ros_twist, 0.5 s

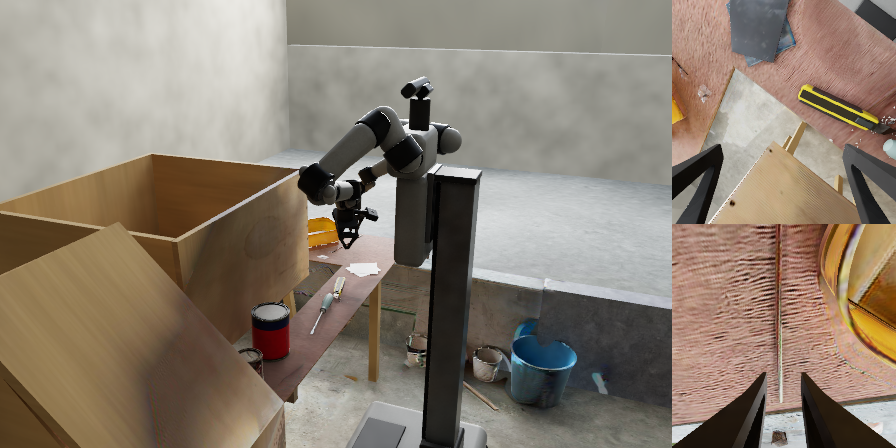R 351 -441 49, 1 -1 -100, 98 -20 1, 25. L 236 -40 175, 15 -31 -94, -51 79 -34, 89. Camera -453 1739 919, 35 -87 -34, -93 -38 0

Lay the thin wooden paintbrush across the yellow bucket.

right_twist: {linear: {x: -0.001, y: 0.000, z: -0.063}, angular: {x: 0.00, y: 0.01, z: -0.01}}
right_gripper: {position: 0.026}
left_twist: {linear: {x: 0.000, y: 0.000, z: 0.000}, angular: {x: 0.00, y: 0.00, z: 0.00}}
left_gripper: {position: 0.090}
